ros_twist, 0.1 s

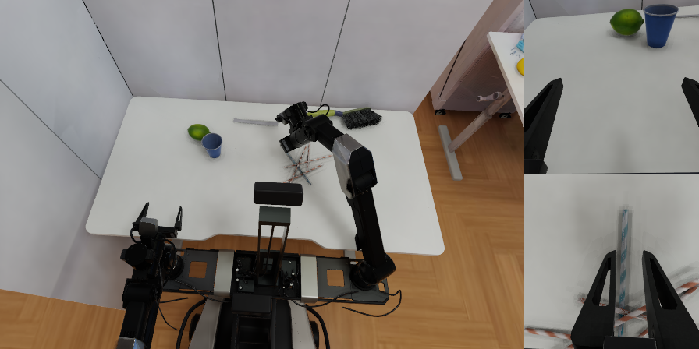R 421 -58 56, 36 25 -90, 57 -82 0, 22. L 125 324 111, 100 -3 -6, -3 -100 -7, 97. Camera -191 24 949, 47 1 -88, 5 -100 2

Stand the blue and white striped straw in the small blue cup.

right_twist: {linear: {x: 0.000, y: 0.000, z: 0.000}, angular: {x: 0.00, y: 0.00, z: 0.00}}
right_gripper: {position: 0.022}
left_twist: {linear: {x: 0.000, y: 0.000, z: 0.000}, angular: {x: 0.00, y: 0.00, z: 0.00}}
left_gripper: {position: 0.097}
